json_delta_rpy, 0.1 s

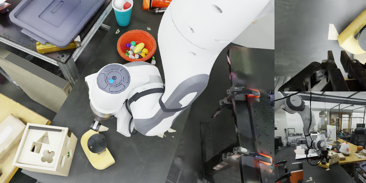R 641 -22 116, 23 -8 -97, 30 95 -1, 19. Camera 503 243 868, 2 -45 -89, -100 -7 1

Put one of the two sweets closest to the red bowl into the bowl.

{"arm": {"position": {"x": -5.7, "y": -12.7, "z": -1.5}, "rotation": {"roll": 0.3, "pitch": 0.2, "yaw": -1.1}, "grip": 0.22}}
